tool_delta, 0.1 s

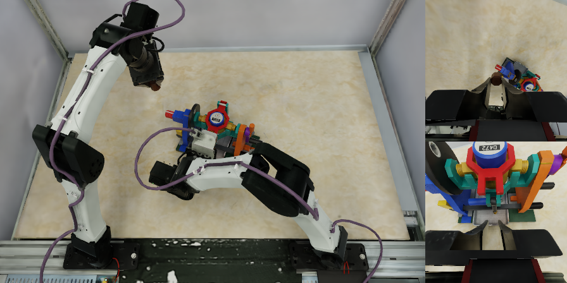R -50 895 450, 31 39 87, 94 3 -35, 24. L -189 709 587, 0 87 50, 98 -10 18, 26. Camera 953, -3 87 49, 100 4 0

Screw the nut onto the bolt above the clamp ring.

R501505500499502496500 L499500504501499500474
